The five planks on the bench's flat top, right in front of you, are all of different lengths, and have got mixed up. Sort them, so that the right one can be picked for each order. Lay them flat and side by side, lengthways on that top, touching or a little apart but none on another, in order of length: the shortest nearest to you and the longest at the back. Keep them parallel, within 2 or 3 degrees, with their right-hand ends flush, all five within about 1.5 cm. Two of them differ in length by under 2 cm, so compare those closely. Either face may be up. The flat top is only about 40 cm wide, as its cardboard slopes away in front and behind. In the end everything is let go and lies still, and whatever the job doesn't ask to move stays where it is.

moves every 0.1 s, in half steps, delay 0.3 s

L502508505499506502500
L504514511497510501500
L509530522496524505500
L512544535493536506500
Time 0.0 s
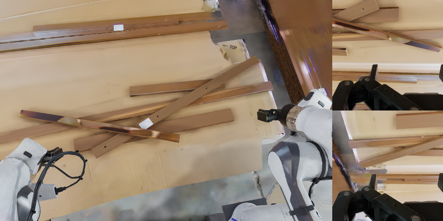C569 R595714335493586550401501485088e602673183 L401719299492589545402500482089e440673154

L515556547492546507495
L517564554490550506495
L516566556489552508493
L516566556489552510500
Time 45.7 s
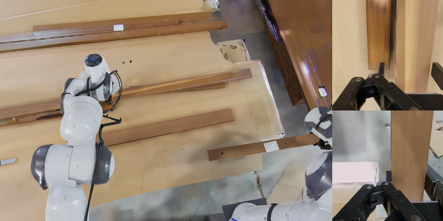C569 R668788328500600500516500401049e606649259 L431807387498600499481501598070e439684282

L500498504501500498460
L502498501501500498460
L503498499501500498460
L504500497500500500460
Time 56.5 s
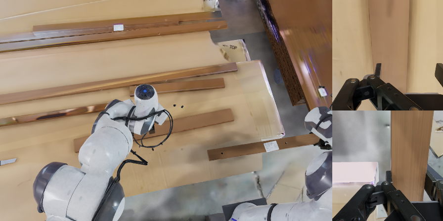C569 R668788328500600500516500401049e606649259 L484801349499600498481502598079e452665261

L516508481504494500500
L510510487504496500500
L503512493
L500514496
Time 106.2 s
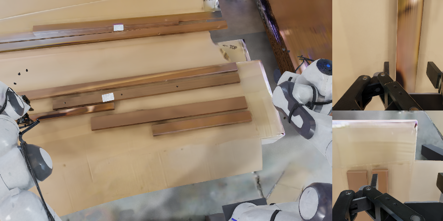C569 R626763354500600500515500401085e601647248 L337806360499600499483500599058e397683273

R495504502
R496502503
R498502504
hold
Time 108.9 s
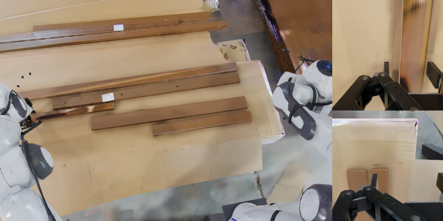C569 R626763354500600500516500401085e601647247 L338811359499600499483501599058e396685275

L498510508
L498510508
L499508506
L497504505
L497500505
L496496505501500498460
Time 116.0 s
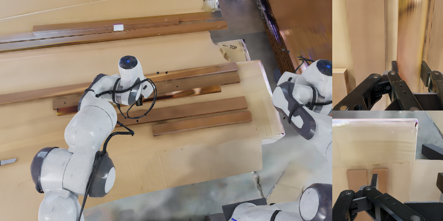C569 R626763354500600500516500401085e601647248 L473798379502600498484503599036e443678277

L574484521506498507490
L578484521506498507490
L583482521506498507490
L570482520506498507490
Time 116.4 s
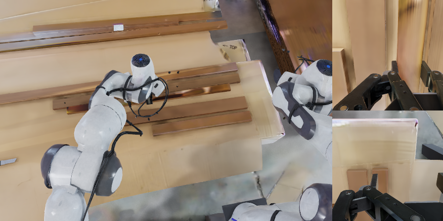C569 R626763354500600500516500401085e601647248 L484798381502600498484503599036e447681279

L561494520506498507490
L549502518506498507490
L541506517506498507490
L536506517506498507490
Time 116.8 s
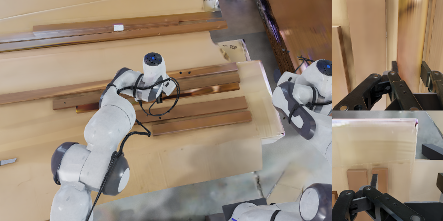C569 R626763354500600500516500401085e601647248 L495798382502600498484503599036e451686281

L529500514506498507490
L521498512506500507490
L515496509506500507490
L511496510506498507490
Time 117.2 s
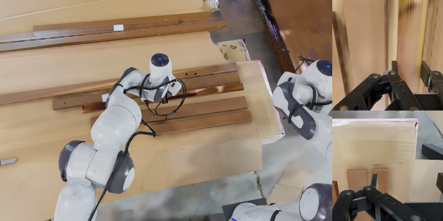C569 R626763354500600500516500401085e601647248 L500802383502600498484503599036e454689282

L509496509506498507490
L510498507506498507490
L510496507506498507490
L510492507506500507490
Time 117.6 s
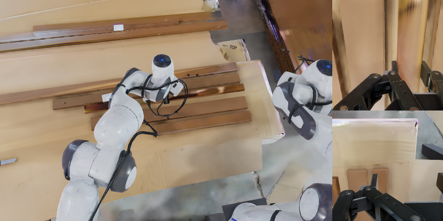C569 R626763354500600500516500401085e601647248 L501805384502600497484503599036e455692283

L509486509506500505490
L509482509506500505490
L509478509506500505490
L509478509506500505490
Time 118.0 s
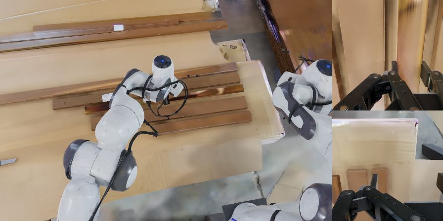C569 R626763354500600500516500401085e601647248 L501807383502600497484504599036e455693284

L510480507506500505490
L509482504506498505490
L506486501
L501490498
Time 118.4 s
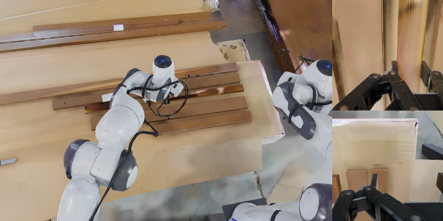C569 R626763354500600500516500401085e601647248 L501806384501600498484502599036e455694284

L496492498
L492494498
L493498497
L493500497
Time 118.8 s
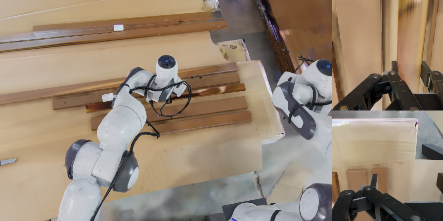C569 R626763354500600500516500401085e601647248 L503805385500600500484500599036e456694283

L494502495
L496502494
L498500495
hold
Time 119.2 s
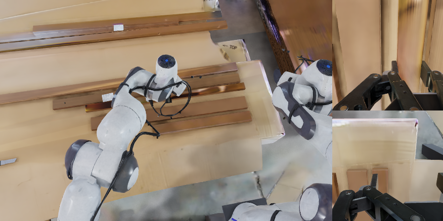C569 R626763354500600500516500401085e601647248 L502804385499600500483500599036e456693283

hold
hold
hold
hold
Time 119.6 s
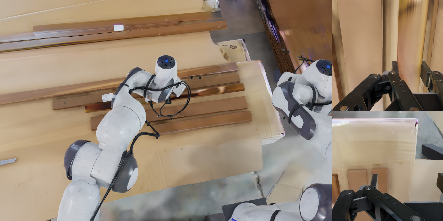C569 R626763354500600500516500401085e601647248 L502804384499600500483500599036e456693283

hold
L504514506
L506526511
L506536511
L506544511
L507548512
L507548514
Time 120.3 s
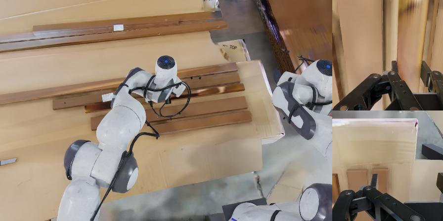C569 R626763354500600500516500401085e601647248 L502805384499600500483500599036e456693283

L506536511
L503522508
L505510509
L505506509
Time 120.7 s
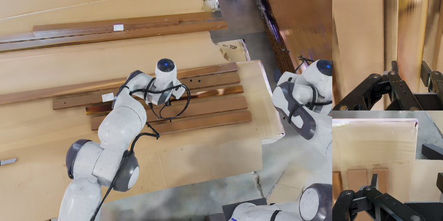C569 R626763354500600500516500401085e601647248 L502811384499600499483500599036e456695284

L503506508
L503506508
L503506508
L503506508
L503506508
L503506508
L504504506500500500515
L505504504500500500515
L503502504500500500515
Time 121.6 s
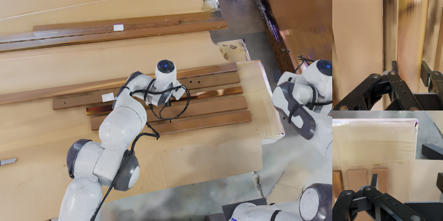C569 R626763354500600500516500401085e601647248 L502812384499600500483500599036e456696284

L500500500500500500511
L498504495
L495508491
L495508491
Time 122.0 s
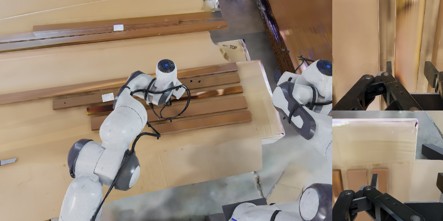C569 R626763354500600500516500401085e601647248 L503811386500600501483499599051e457697285

L495506491
L497504492
L496502494
L498500495
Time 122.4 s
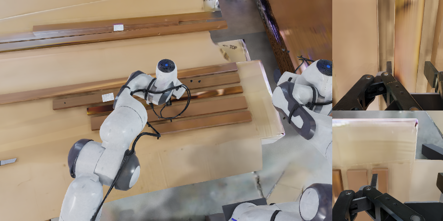C569 R626763354500600500516500401085e601647248 L503812386500600501483499599051e457697285

L496480494
L497462492
L485432484
L473406476
L450410461
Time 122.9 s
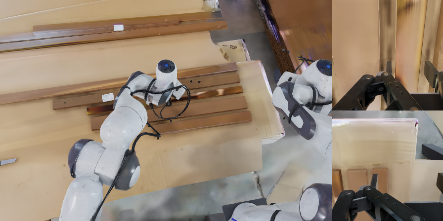C569 R626763354500600500516500401085e601647248 L502812385499600500483499599051e456696284

L426426450
L412446439
L406462436496504498506
L408468437499506497506
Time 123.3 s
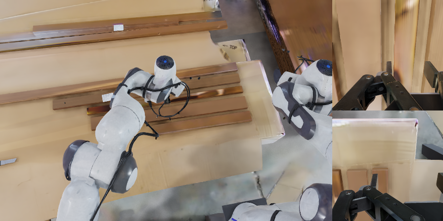C569 R626763354500600500516500401085e601647248 L498801384499600501482499598051e454689281

L412470439500506496506
L439474451503506495500
L440472450503504495500
L440470450503504495500
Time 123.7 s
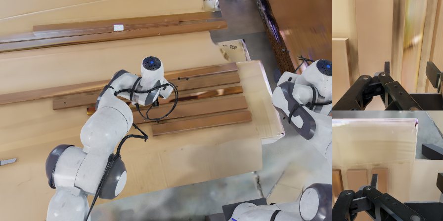C569 R626763354500600500516500401085e601647248 L484797376497600499482501598057e448678276

L431468445503504495500
L443472456503506495500
L440470454503506495505
L438470453503504493505
